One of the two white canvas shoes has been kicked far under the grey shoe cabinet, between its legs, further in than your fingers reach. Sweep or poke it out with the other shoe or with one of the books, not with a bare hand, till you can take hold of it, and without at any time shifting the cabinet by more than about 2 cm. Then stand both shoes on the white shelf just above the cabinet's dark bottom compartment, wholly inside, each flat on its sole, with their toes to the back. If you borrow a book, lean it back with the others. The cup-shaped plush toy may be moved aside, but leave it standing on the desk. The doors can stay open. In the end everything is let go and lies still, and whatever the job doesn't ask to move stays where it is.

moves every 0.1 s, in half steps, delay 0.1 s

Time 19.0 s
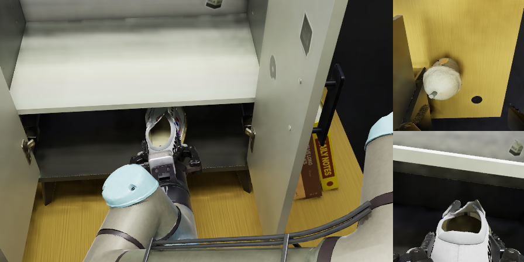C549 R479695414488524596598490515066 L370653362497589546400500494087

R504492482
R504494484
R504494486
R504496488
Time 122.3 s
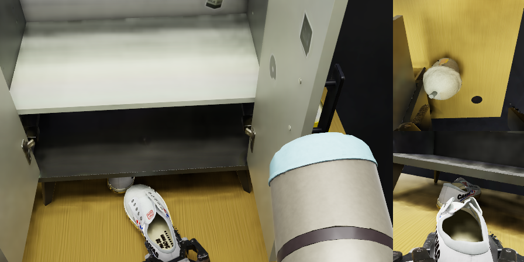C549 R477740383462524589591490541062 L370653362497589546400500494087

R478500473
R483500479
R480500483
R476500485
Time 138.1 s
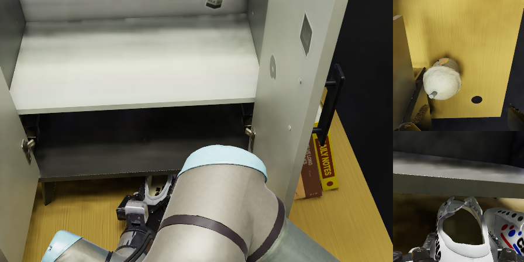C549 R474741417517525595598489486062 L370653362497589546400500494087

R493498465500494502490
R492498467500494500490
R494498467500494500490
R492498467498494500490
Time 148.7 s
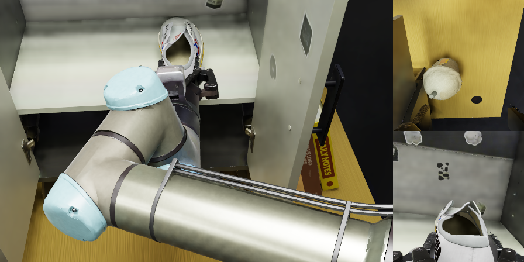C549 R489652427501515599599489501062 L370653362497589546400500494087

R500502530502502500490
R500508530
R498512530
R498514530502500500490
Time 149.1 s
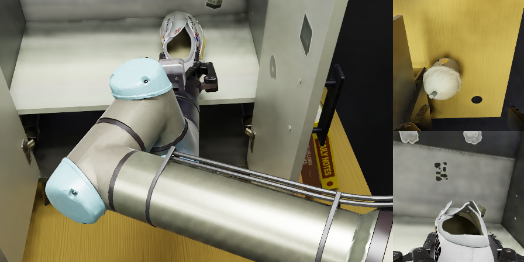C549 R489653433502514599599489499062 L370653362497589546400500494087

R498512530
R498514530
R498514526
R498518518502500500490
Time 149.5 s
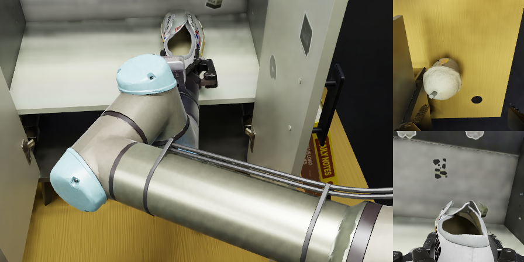C549 R489655438502513599599489499062 L370653362497589546400500494087

R499524510
R499530504
R500520502
R498510502
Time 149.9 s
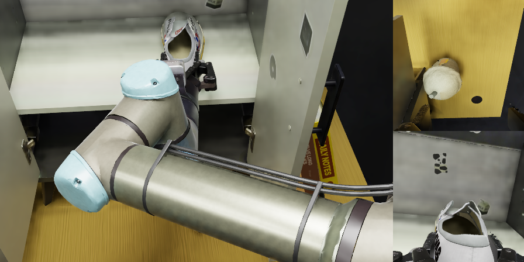C549 R489660440502512599599490499062 L370653362497589546400500494087

R498502502500500500527
R498502500500500500527
R500500500500500500527
R498500500500500500517
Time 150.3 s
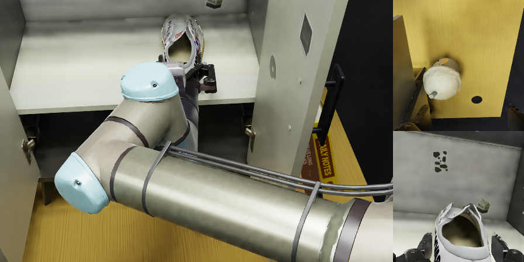C549 R489660440503512599599490499083 L370653362497589546400500494087

R498500500500500500505
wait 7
R502500488
R503498476
R505496466498500500500
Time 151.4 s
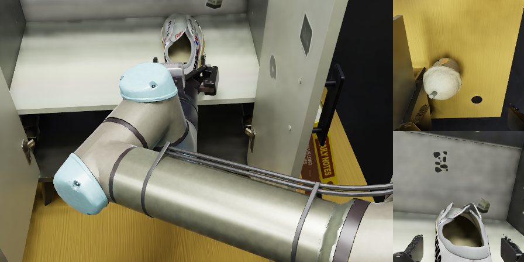C549 R489660439503512599599490499088 L370653362497589546400500494087

R504496468
R504496468496500499500
R505496466
R505494466
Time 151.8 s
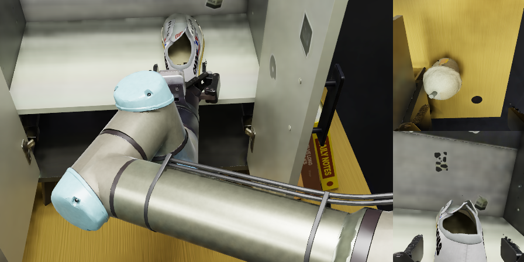C549 R490659433503514599599489499088 L370653362497589546400500494087

R504496468498500502500
R504496472
R504496474
R503494476498500500500
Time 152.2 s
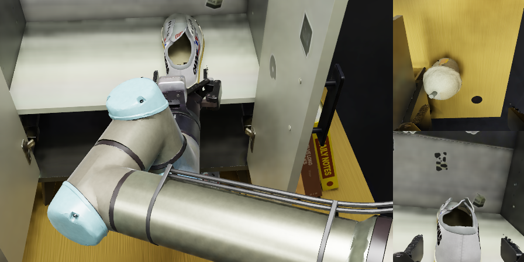C549 R490658427503516599599490499088 L370653362497589546400500494087

R505496476
R505496480496500499500
R502494482
R502494484
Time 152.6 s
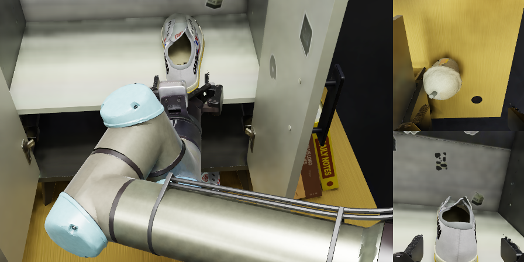C549 R491658423503518598599489499088 L370653362497589546400500494087

R502496486
R504496486498500500500
R502498488
R502496488
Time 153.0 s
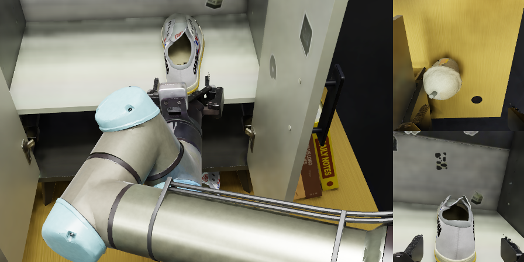C549 R491657421503518598599489499088 L370653362497589546400500494087

R501498492
R503498492498498500500
R503498492
R503498492
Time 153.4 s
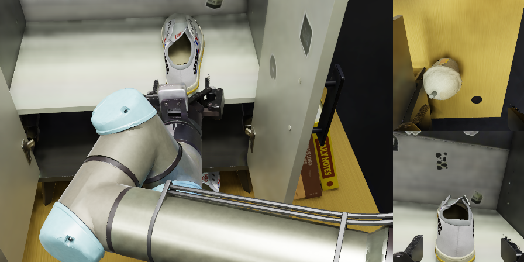C549 R491657420502519598599489500088 L370653362497589546400500494087

R501498492
R503498494
R503498494
R503498494
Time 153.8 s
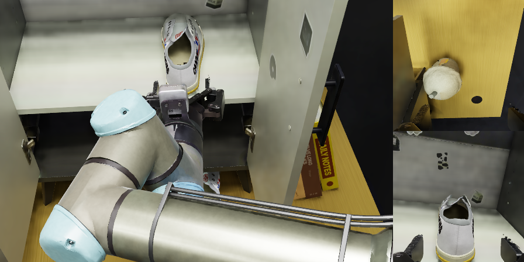C549 R491656419502519598599489500088 L370653362497589546400500494087

R503498492498500502500
R503498494
R503498494
R501498494
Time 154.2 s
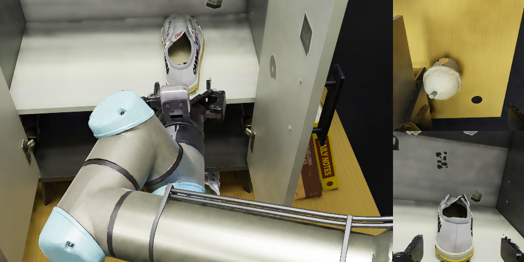C549 R491656418502520598599490500088 L370653362497589546400500494087

R501498494
R503498494
R503498494
R503498496
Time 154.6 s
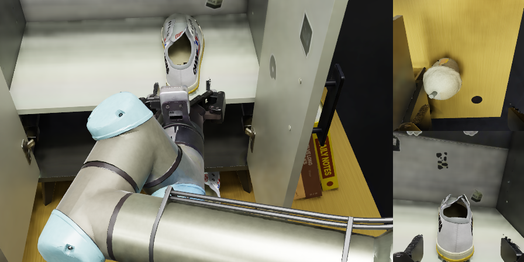C549 R491656417502520598599490500088 L370653362497589546400500494087

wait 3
R500506498
R495522495498500502500
R486546488495500503500
R476572481493500505500
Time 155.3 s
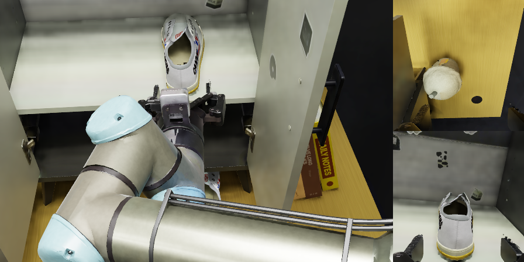C549 R490659416502521598600491500088 L370653362497589546400500494087

R474594472493500507500
R474610466492502511500
R477624461494502511500
R482632455494502513500
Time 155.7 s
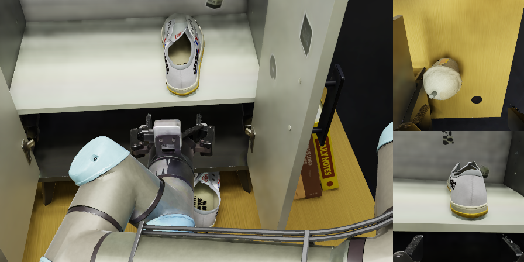C549 R486675411501525597600496500088 L370653362497589546400500494087

R489638450494502513500
R497636447492504513500
R508634445494504513500
R520626444494504513500
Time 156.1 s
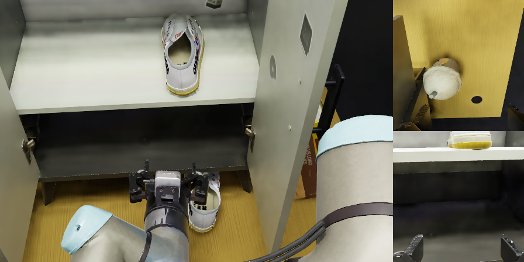C549 R484700402500529596600505498088 L370653362497589546400500494087

R527618447496504514500
R533606450498504512500
R539594455500504512500
R542580459500504512500
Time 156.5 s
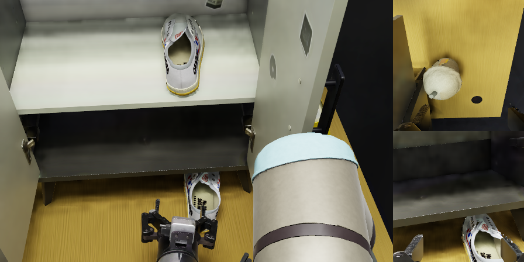C549 R490723391500531595599514495088 L370653362497589546400500494087

R543566466501504510500
R543554470501502508500
R538540475501502508500
R531532482501502508500
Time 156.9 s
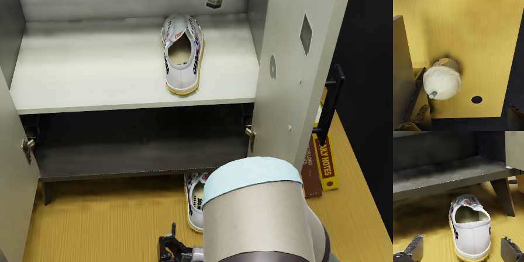C549 R497733386500531595598519494088 L370653362497589546400500494087

R524522487
R515512492
R506504497
hold
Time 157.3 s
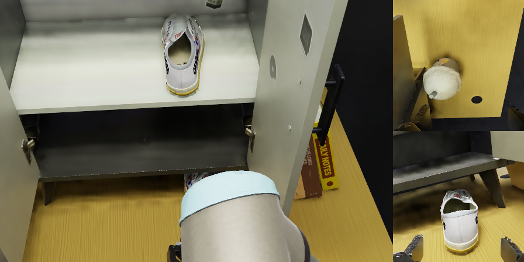C549 R501736383500531595597522493088 L370653362497589546400500494087

hold
hold
hold
R503506510
R501510522
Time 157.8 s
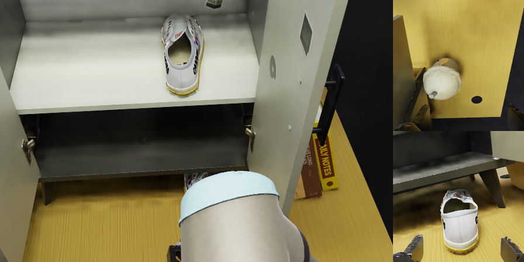C549 R501736383500531595597522493088 L370653362497589546400500494087

R500512530
R496510530
R498510530
R498510530
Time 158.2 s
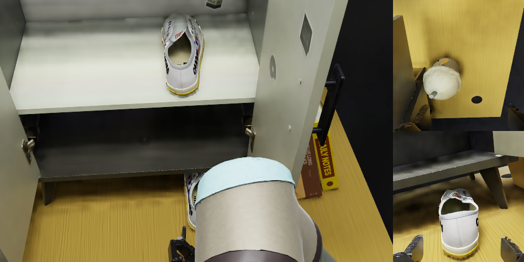C549 R501739389500531595597522493088 L370653362497589546400500494087

R498510532
R498510530502502502500
R498510532
R498510530
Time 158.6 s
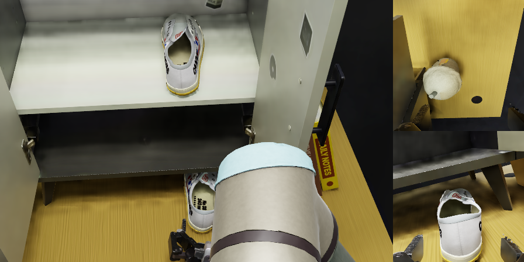C549 R501740394500530595597523492088 L370653362497589546400500494087

R497508524
R497506524
R498506526
R500508532
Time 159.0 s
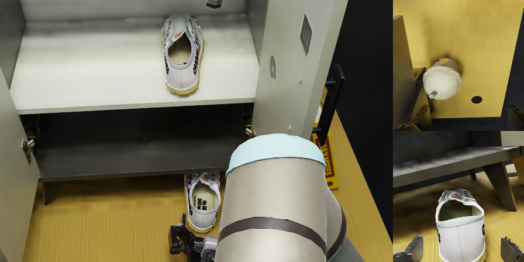C549 R501742400501530595597523492088 L370653362497589546400500494087

R498508530
R498506530
R498504526
R499504524
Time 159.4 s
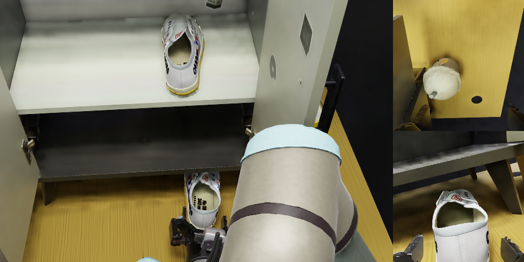C549 R501744404501530595597523492088 L370653362497589546400500494087

R497504522
R497504520
R498504518
R498502512
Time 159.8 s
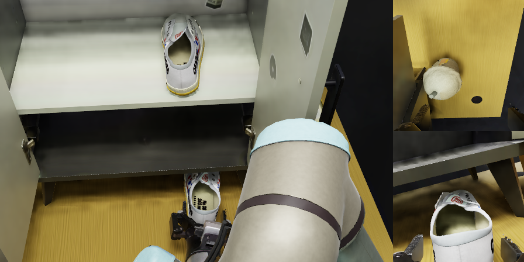C549 R501744408501530595597523492088 L370653362497589546400500494087

R499500506500500500460
R498500502500500500460
R498500502500500500460
R498500500500500500460
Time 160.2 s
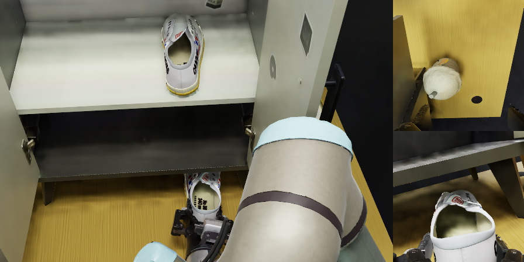C549 R501745409501530595597523492068 L370653362497589546400500494087

R500500500498500500460
R500500500498500500460
R498500500500500500460
hold
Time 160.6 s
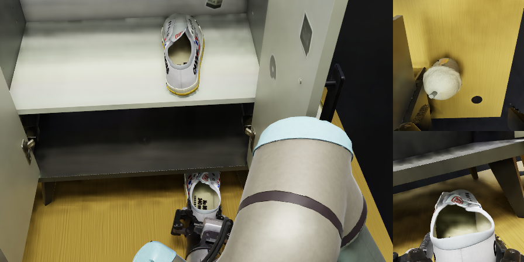C549 R501745409501530595597523492067 L370653362497589546400500494087

hold
hold
hold
R501492494
R500482486
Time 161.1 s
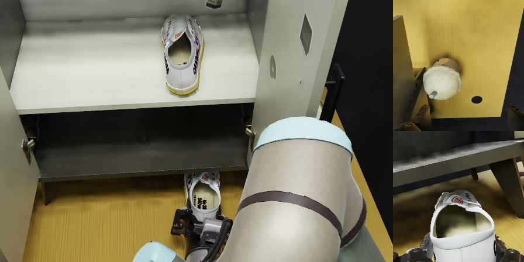C549 R501744409501530595597523492067 L370653362497589546400500494087

R500472482
R498470482
R500476486
R499486492
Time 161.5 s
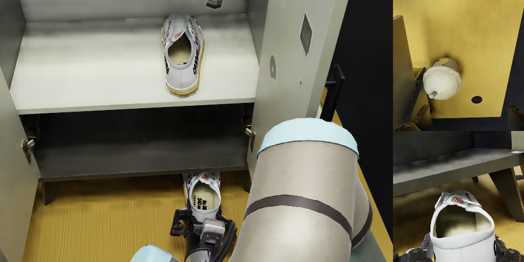C549 R501740406501530595597523492067 L370653362497589546400500494087

R502494498
hold
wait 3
R494498487500498500490
R474496454498490500490
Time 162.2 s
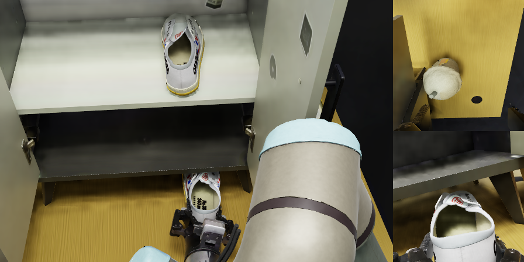C549 R501739405501530595597523492067 L370653362497589546400500494087

R450490408498480500490
R437482372498472500490
R433472354500468500490
R437464354502466500490
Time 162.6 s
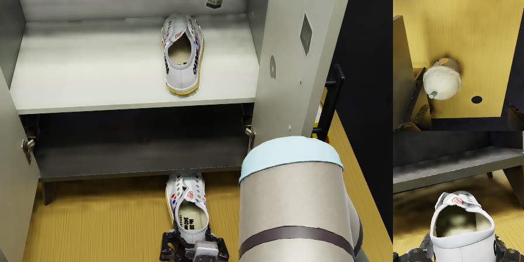C549 R492737388489531594597522504067 L370653362497589546400500494087

R446460367504468501490
R458462393504472501490
R473474432504482503490
R488488470502492502490
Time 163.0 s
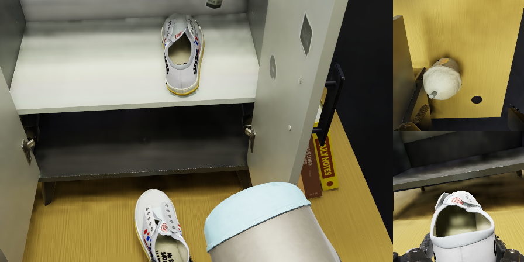C549 R482730364469529591594522525067 L370653362497589546400500494087

R497496494
R500500500
hold
hold
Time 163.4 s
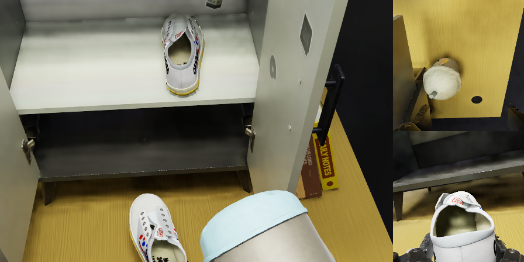C549 R482729363469528591594523525067 L370653362497589546400500494087

R490488499
R466452495
R437396491
R420336495
R427282502500498500490
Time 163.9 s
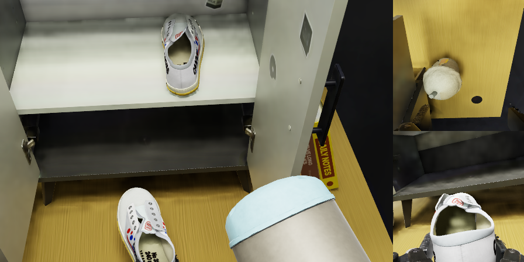C549 R475717362469529591594523525067 L370653362497589546400500494087

R458244514
R495228524502498500490
R528242532
R546288531
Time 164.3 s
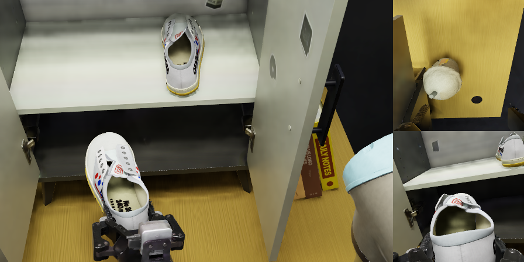C549 R469666366468528590594522527067 L370653362497589546400500494087

R541362522502500500490
R523440509
R506486503
hold
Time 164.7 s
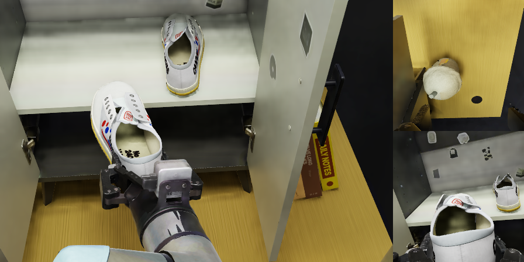C549 R474649368467527591594522527067 L370653362497589546400500494087

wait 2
R495502509
R479506535498506500490
R459512575494514499490
R443518623494520499490
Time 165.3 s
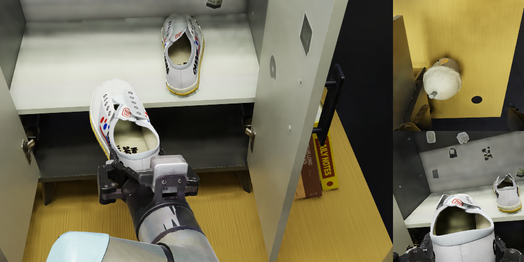C549 R472649372469528591594523525067 L370653362497589546400500494087

R436522669496522499490
R443522708502522500490
R460520731504522501490
R483514728508518501490
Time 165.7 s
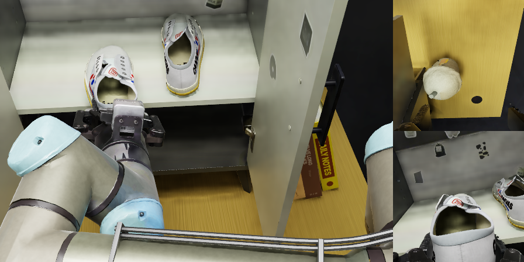C549 R461653410484528595597523510067 L370653362497589546400500494087

R501510694508514499490
R508506630506508499490
R506504559
R500502514
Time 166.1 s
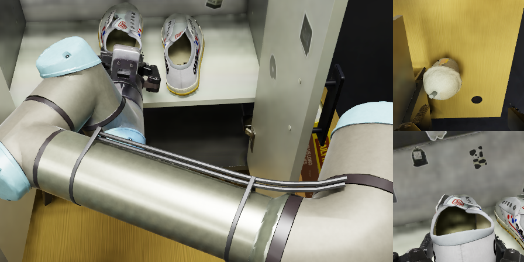C549 R461654437490525596597523504067 L370653362497589546400500494087

hold
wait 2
R498512502
R499522504
R501532506
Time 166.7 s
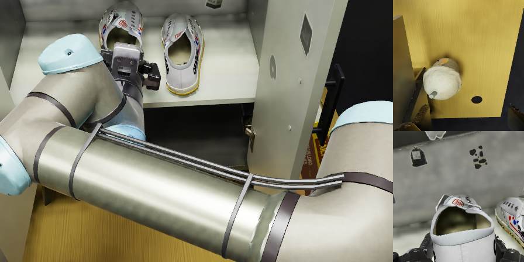C549 R461655437490525596597523504067 L370653362497589546400500494087

R501534506
R499534506
R499532504
R500520502
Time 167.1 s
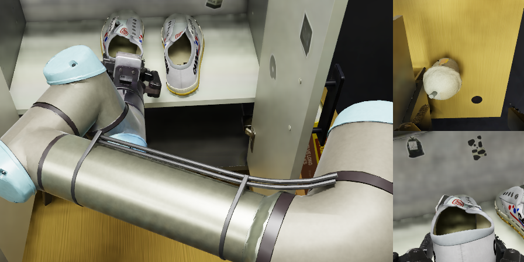C549 R461661438490525596597523504067 L370653362497589546400500494087

R502510500
R502502500500500500522
R502502500500500500522
R500500500500500500522
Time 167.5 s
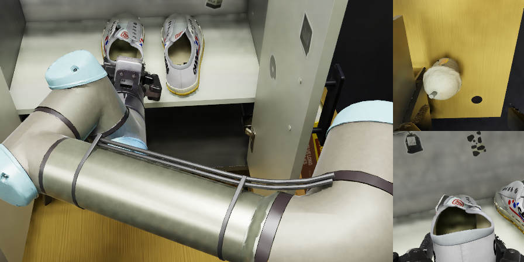C549 R461662438490525596597523504071 L370653362497589546400500494087

R500500500500500500514
hold
hold
hold
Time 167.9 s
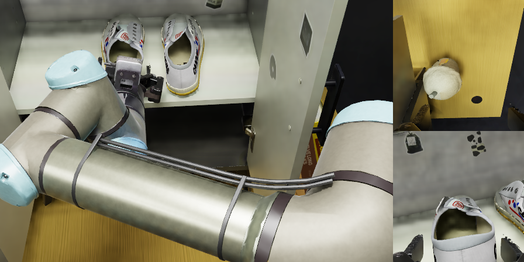C549 R461662438490525596597523504088 L370653362497589546400500494087

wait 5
R502498488
R503498476
R503496466
R502496472
R502496472
R502496470
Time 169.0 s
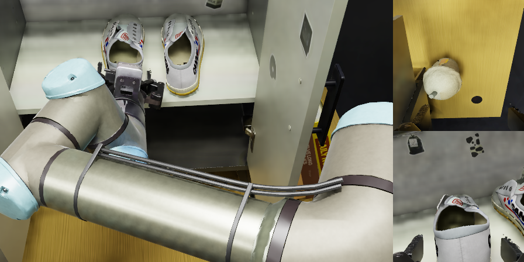C549 R462662433490524596597523504088 L370653362497589546400500494087

R503496466
R503494466
R503496466
R503494466498500498500
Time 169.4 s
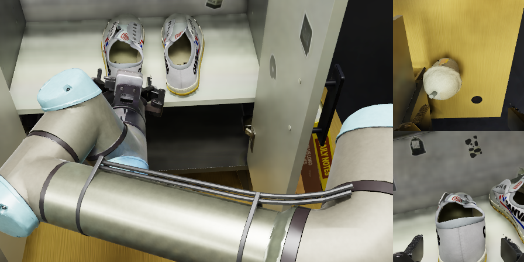C549 R462661428490524596597523504088 L370653362497589546400500494087

R502496472
R504494472
R506492471500498498500
R509492467499498496500
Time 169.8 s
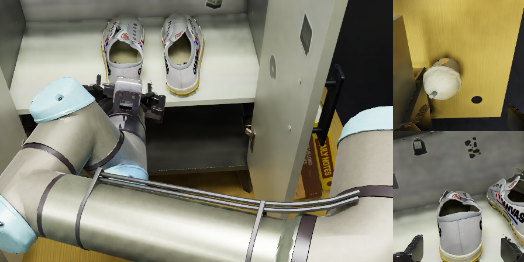C549 R463660422490525596598522504088 L370653362497589546400500494087

R508492469
R508492469499498496500
R508492469
R509492467499496496500
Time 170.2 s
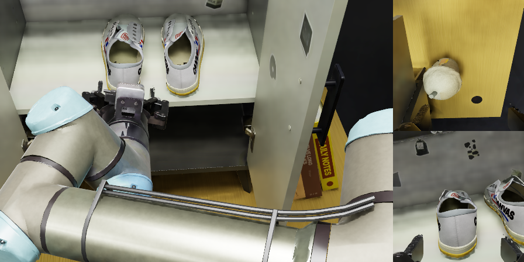C549 R465659417490526596598519505088 L370653362497589546400500494087

R505494476
R507494477499498496500
R505494478
R508492475499498496500
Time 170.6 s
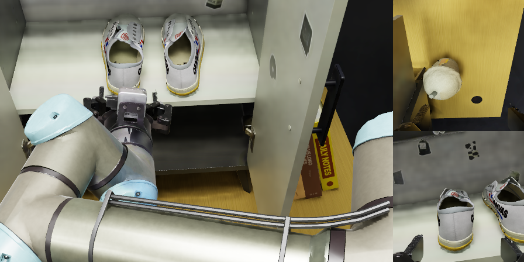C549 R466657412489527596598517506088 L370653362497589546400500494087

R507494477
R507494479501498496500
R505496480
R504494482501498496500
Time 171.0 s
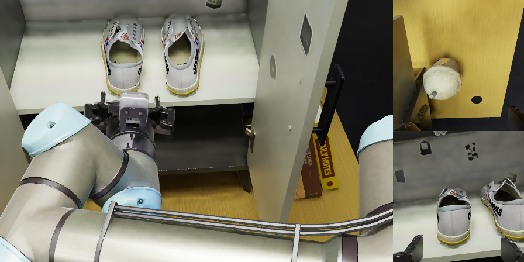C549 R467656408489527596599515507088 L370653362497589546400500494087

R504496484
R504496486499498496500
R504498488
R504496488
